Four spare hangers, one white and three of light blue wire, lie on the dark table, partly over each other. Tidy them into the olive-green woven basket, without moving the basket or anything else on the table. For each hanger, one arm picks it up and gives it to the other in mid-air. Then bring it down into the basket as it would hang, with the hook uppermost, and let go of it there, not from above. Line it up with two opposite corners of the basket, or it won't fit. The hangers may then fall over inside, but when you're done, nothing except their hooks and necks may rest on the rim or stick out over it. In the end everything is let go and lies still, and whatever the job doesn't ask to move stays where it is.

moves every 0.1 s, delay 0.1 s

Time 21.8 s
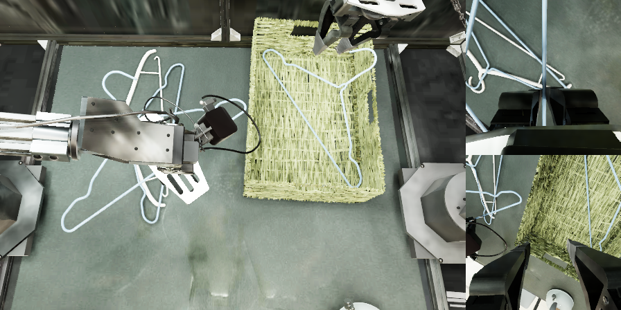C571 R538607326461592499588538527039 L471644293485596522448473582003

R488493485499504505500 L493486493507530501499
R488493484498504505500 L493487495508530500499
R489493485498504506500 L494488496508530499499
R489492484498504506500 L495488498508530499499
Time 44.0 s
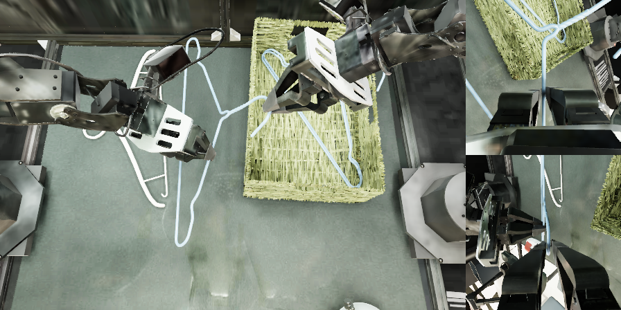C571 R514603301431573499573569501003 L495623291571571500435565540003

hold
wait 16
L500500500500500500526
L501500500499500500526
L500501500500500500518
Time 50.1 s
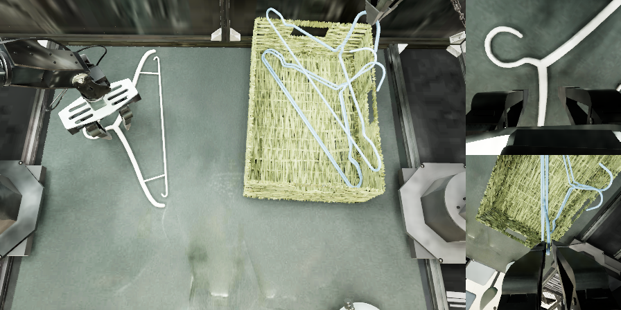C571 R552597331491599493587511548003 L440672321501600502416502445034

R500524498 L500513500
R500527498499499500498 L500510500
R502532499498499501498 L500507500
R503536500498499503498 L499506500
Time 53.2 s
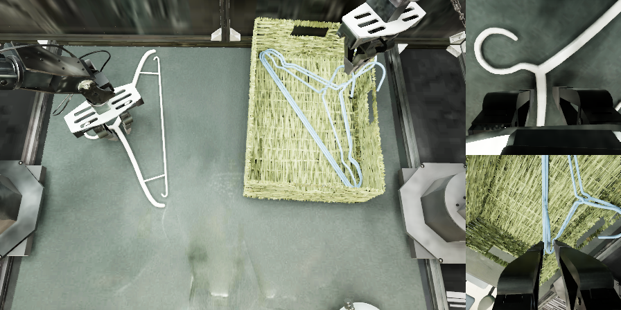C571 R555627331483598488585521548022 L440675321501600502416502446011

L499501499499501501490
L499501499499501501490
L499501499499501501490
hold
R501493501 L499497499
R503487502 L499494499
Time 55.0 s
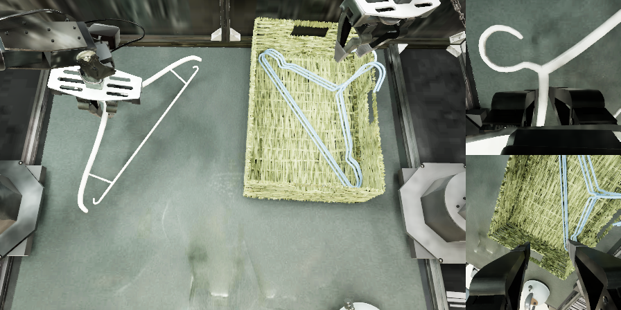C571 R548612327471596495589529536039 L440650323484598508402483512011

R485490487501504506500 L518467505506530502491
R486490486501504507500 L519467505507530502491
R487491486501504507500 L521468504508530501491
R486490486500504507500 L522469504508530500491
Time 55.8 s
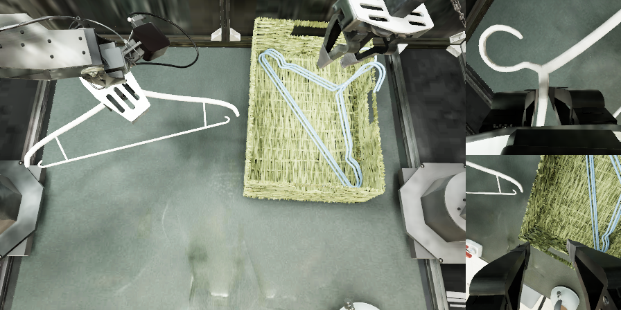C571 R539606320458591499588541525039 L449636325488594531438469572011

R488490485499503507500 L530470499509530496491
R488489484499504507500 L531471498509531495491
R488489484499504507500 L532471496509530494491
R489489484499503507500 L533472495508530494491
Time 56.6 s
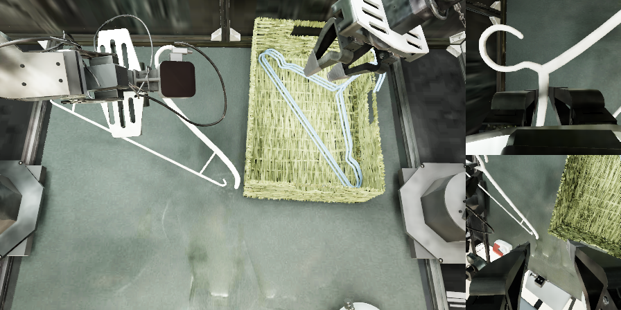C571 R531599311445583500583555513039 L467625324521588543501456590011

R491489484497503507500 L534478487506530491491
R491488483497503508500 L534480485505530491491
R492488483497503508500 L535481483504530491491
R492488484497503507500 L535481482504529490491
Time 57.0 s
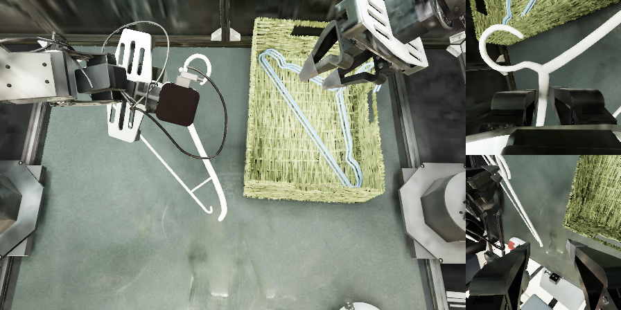C571 R528595306438578500578562506039 L479621320541583536531449580011

R491491484496502506500 L534482482503528489491
R490493485496502507500 L535482482502529489491
R489498488497502505500 L535483484500528489491
R488501490498501504500 L535484484499526489491
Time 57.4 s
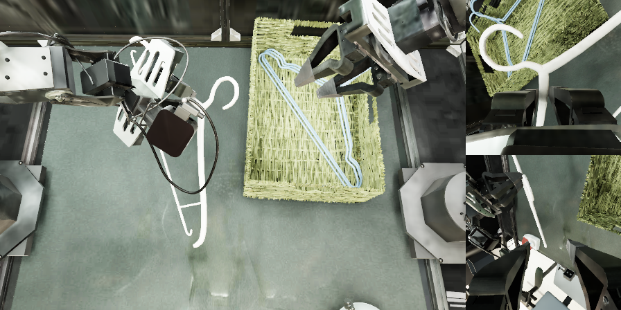C571 R526593303433574499574567500039 L489619314557579522554444563011

R489504492 L534484486498522489491
R490507496 L532483486498520489491
R493507497 L526484490498514491491
R496505498 L520484493497509492491
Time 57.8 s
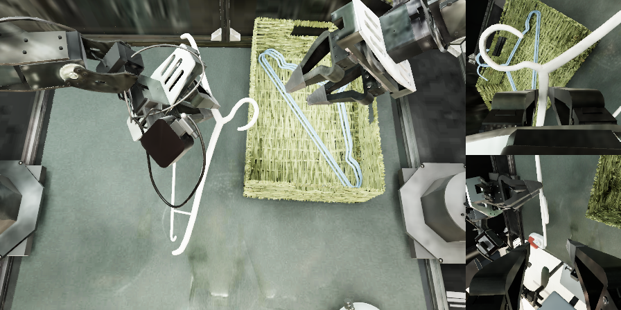C571 R523594301431572498572569498039 L499619309567574502567439542011

R498503498 L514485497498504494491
R498503499 L509485499498501495491
R498503498 L506487501499499496491
R498503499 L506486501499499496491
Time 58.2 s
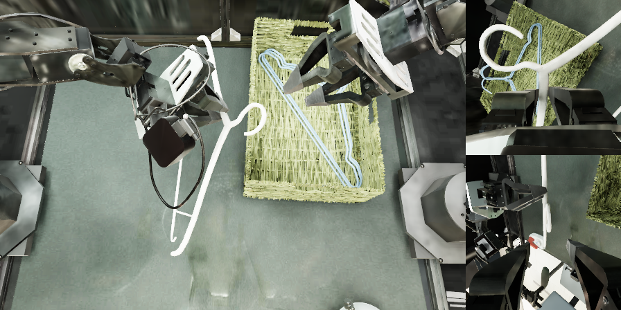C571 R522594301431572498572569498039 L501618308568573498567438540011

R499502498 L506487501499499496491
R499501499 L506487501499499496491
L504490501499499497491
L502493501
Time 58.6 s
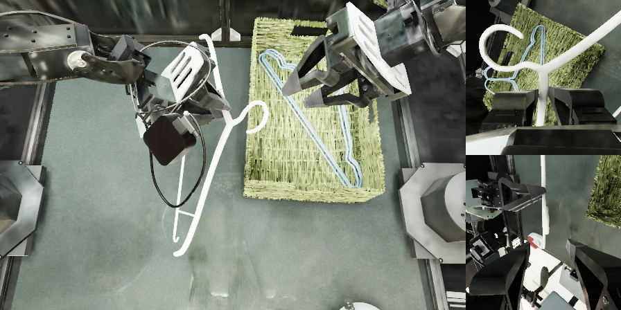C571 R522594300431573498573569499039 L502616308570572498566437541011

L501496500
L501497500
L500498500
hold
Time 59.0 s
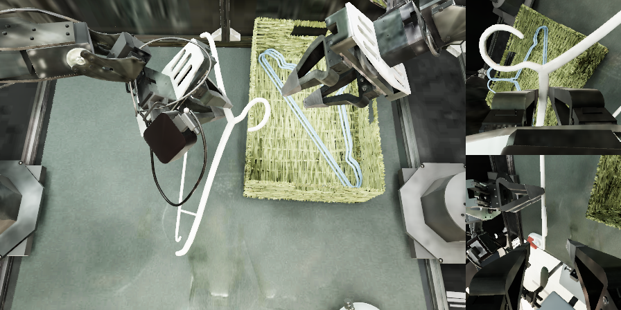C571 R522594300431573498573569499039 L502615308571571498565436541011

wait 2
R497502499502501501500
R495505498503503500500
R490511497504504500491
R486515497504504500491
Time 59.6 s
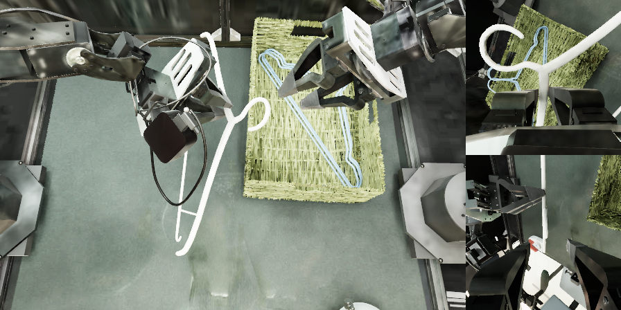C571 R520596300431572502572569499036 L502615308571571498565436542011

R483518499504503499481
R483519500503502499485
R487515501502501499491
R491511502
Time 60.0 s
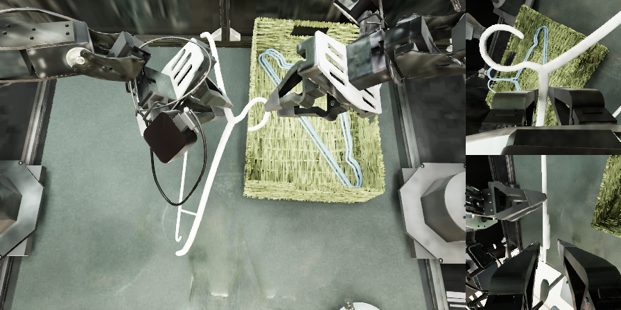C571 R514602299431573507573569500016 L502615308571571498565436542011

R496506502
R499504501
R500502500
R501502500
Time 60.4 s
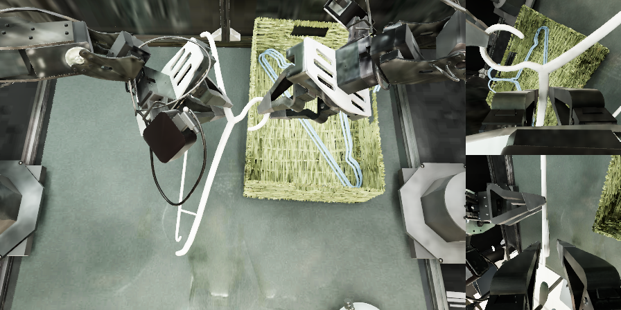C571 R513603299432573507573568500016 L502615308571571498565436542011

hold
hold
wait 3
R500499500500500501484
R500499500500500501484
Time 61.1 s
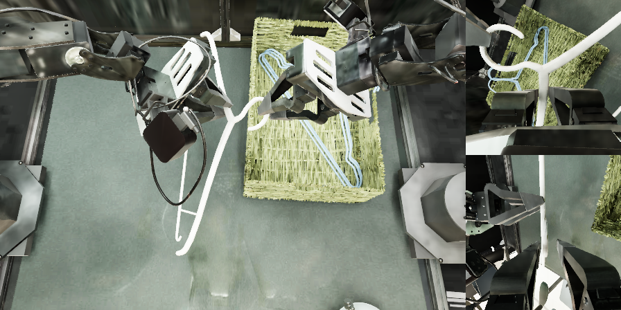C571 R513603299431572507572569499006 L502615308571571498565436542011

R501500500500500500495
R502501500500500499495
R502501501500500499495
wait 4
L500500499500500500525
L500500500500500500525
L501500499500500500519
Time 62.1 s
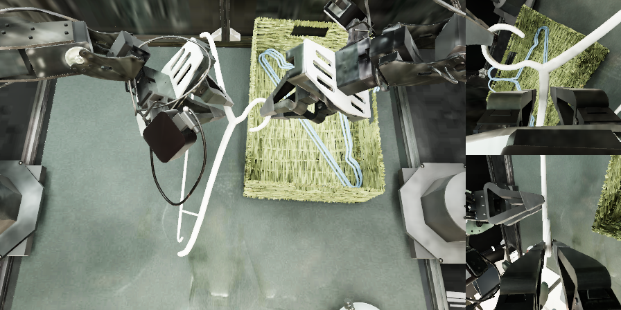C571 R514604299432573507574568499005 L502615308571570498565436542032

R498498501
R498498501
R498498501
R499499501
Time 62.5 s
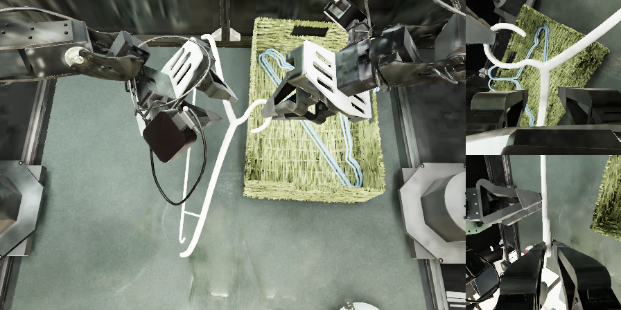C571 R514604299432573507573568499005 L502615308571570498565436542034

R499498501 L496497499
R500498501 L492493499
R505496506499498498495 L481489499
R510494511499496496495 L471487501
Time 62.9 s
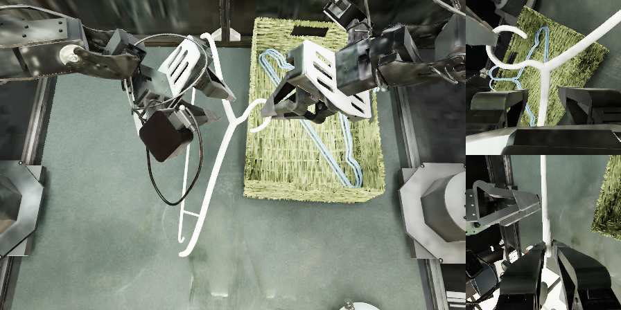C571 R514604299432573506574568500005 L501613308571570498564436541034

R518491524499494492495 L456489502
R525489530498491488495 L446491502
R533487538498488484495 L445496502500500501506
R537486542498486481495 L448500501500500501506
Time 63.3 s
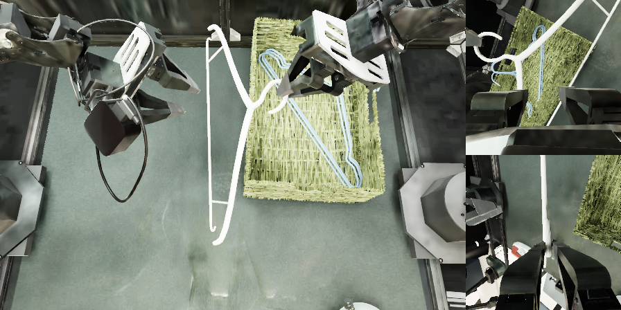C571 R521601307441581500580559509005 L486607308572569498564435541036

R539489542499484479495 L461505500
R540491541500484479495 L472507500
R540494537502484479495 L486508499
R539497534503484479495 L494509500499500503500
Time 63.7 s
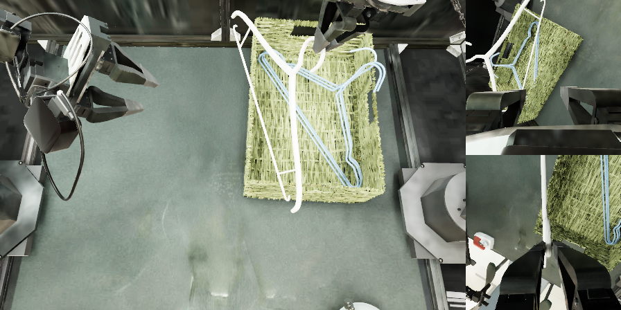C571 R535598323463593491589538527005 L473605308573569499563434541040

R534499527504485482495 L498509500499501503500
R529501522504488484495 L499509500
R522501515503492488495 L499509500
R516500510502494492495 L499509501
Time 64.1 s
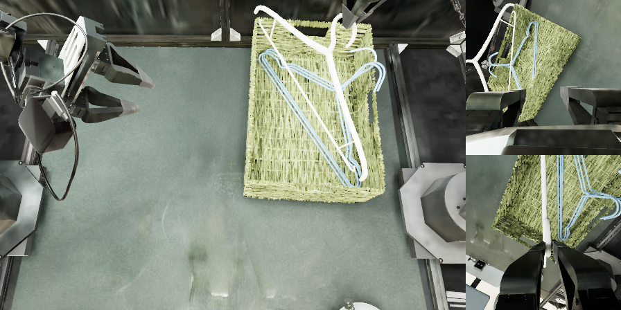C571 R547599333487599492588515546005 L472605308572569499564434541040

R509499505501497496495 L500507501
R504499502 L500507500
R502498500 L500504500
L500503501
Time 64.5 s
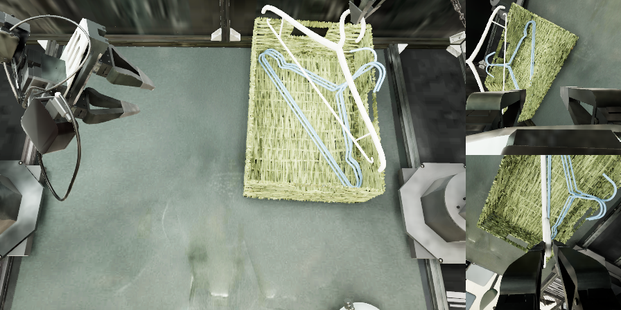C571 R549599334491599492587512549005 L472607308571570498564435541040

R501497499
R501498499
hold
hold
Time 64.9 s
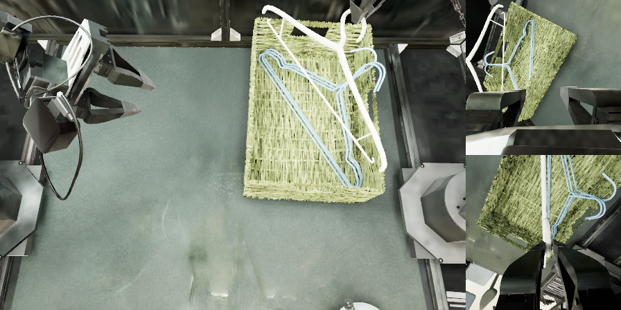C571 R549599334491599492587512549005 L472607308571570498565436541040

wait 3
R500501499
R500503499
R500508499
R501512498501501499495
R501516497
R502517497
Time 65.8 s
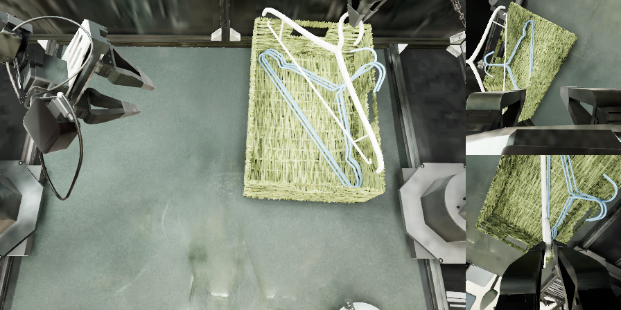C571 R549602335491599493587511548005 L472607308571570498565436541040

R501520497
R501523497500500501495
R503528498499499502495
R504532498498499503495
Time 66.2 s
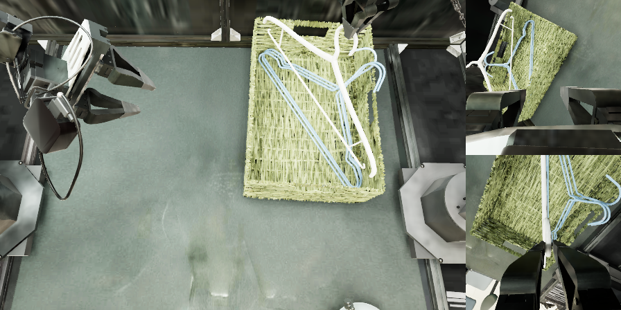C571 R549610334490599492587512547005 L472607308571570498565436541040

R505536500498500504495
R506538501498500504495
R505536501498500504495
R506534500498500503495
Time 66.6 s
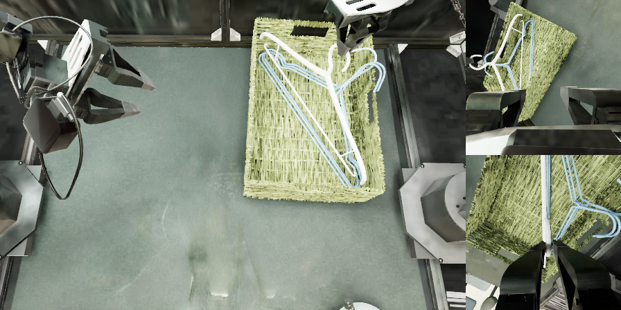C571 R550621335487599490587517547005 L472607308571570498565436541040

R504527499499500503495
R503522498
R503514498499499502495
R502509497
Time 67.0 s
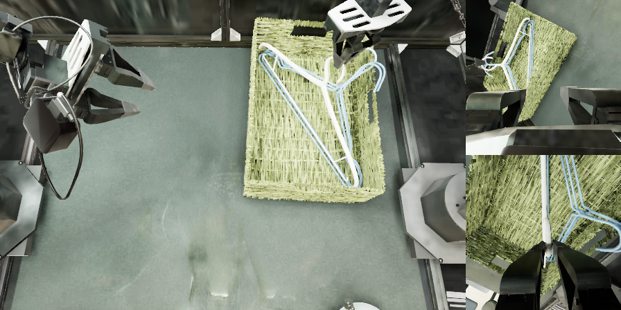C571 R551630335483598489586520547005 L472607308571570498565436541040

R502506498
R501504497
R501503497
R502503497
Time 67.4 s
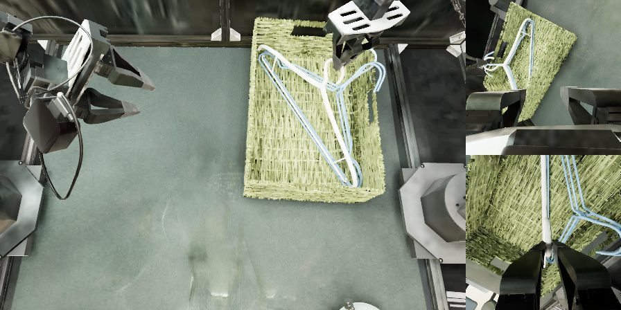C571 R552631335482598488586521546005 L472607308571570498565436541040

R502503497
R501502497
R501501498
hold
hold
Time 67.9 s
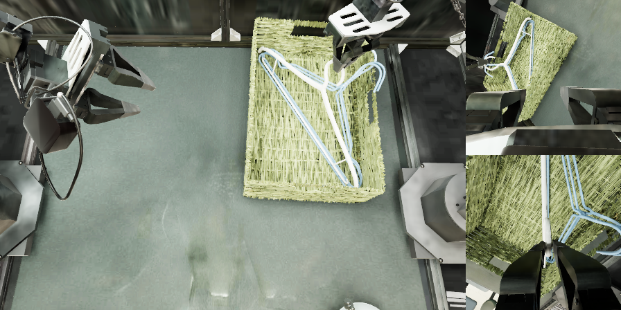C571 R552631335483598488586521547005 L472607308571570498565436541040

hold
hold
hold
R499500500500500500519
R500500500500500500519
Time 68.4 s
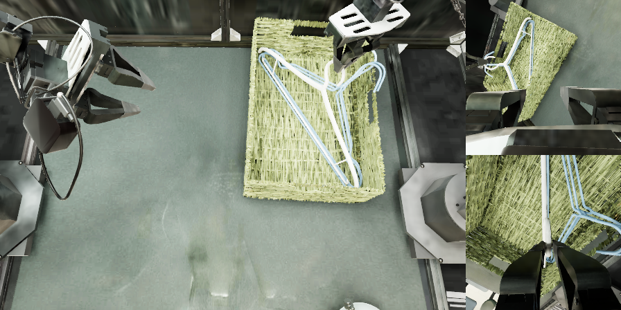C571 R552631335483598488586521547007 L472607308571570498565436541040

R500499500500500500514
hold
hold
hold
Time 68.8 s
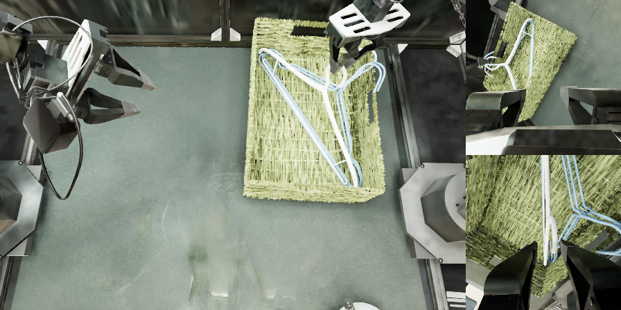C571 R552631335483598488586521547023 L472607308571570498565436541040

hold
R501495500
R502490501
R506480501501500500513
R511472500501501501513
R522466494501501501511
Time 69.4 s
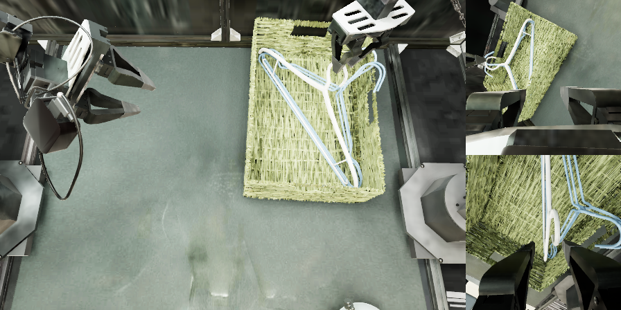C571 R554628334483598487586521547032 L472607308571570498565436541040

R530463489501501501505
R539466481
R544470475
R543479473
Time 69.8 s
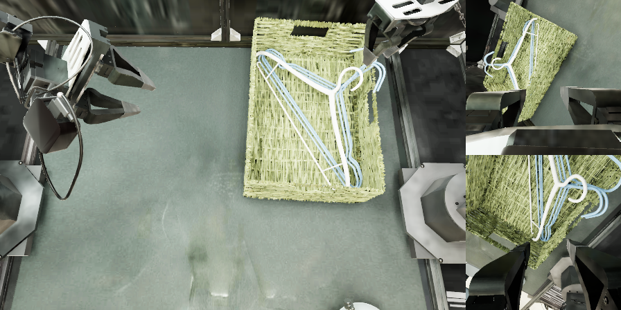C571 R565616329482598488586522547040 L472607308571570498565436541040

R539484475
R528491481
R520494487
R510499493
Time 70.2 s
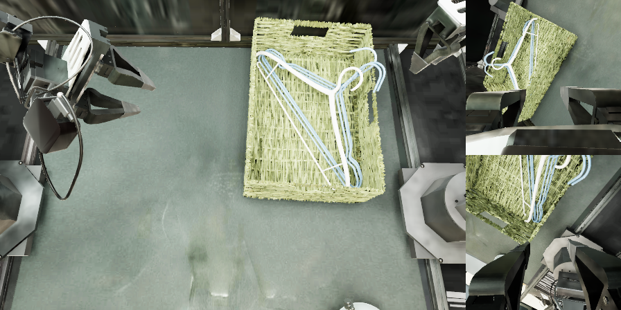C571 R578609320481598489586522547040 L472607308571570498565436541040

R504502498
R501504500
R500504501
R500504501
R500504501
R500503501
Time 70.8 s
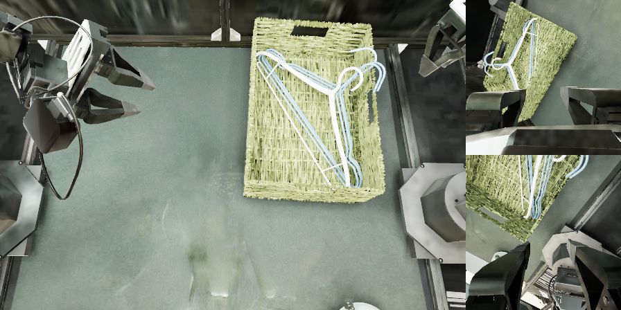C571 R579608319481598489586522547040 L472607308571570498565436541040

R500503502
R499502501
hold
hold
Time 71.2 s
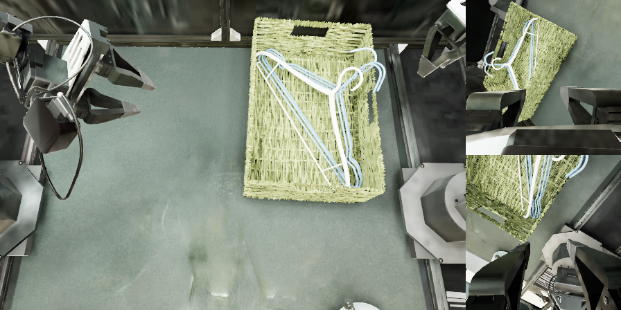C571 R579609320482598488586522546040 L472607308571570498565436541040

hold
hold
hold
hold
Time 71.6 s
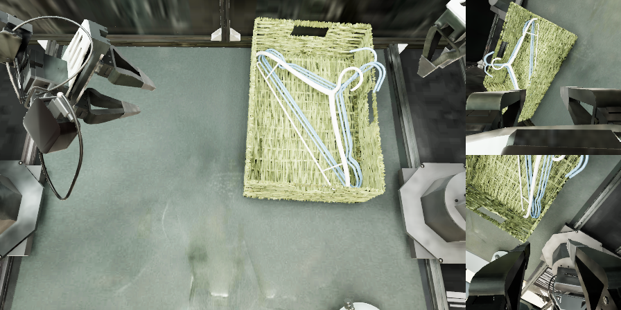C571 R579609320482598488586522546040 L472607308571570498565436541040

hold
hold
hold
hold
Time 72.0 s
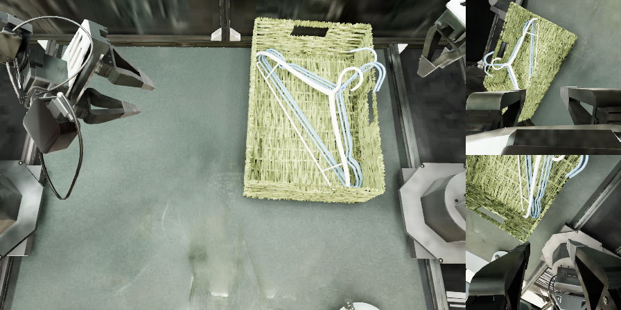C571 R579609320482598488586522546040 L472607308571570498565436541040

hold
hold
hold
hold
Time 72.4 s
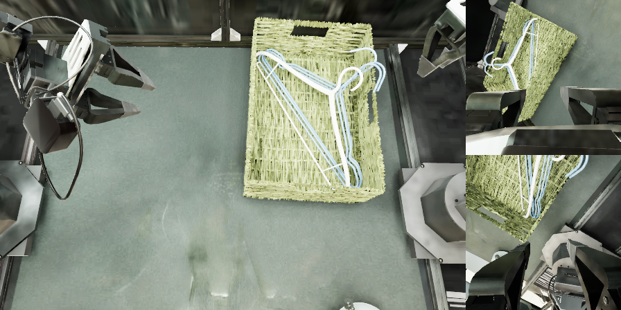C571 R579609320482598488586522546040 L472607308571570498565436541040

done
